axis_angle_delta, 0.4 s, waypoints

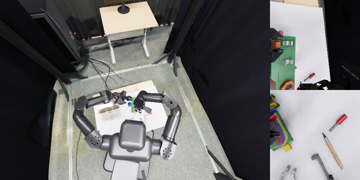R 331 -39 137, 0 3 -100, -92 40 1, 0. L 436 49 129, 8 -84 -54, -100 -9 0, 16. Camera 66 -6 1294, 38 2 -92, 8 -100 2

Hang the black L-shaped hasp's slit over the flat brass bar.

right position: -9.3 -0.9 -5.1; rotation: -0.24 0.02 0.97 28.0
left rotation: -0.66 0.01 -0.76 0.1; gripper: 0.0
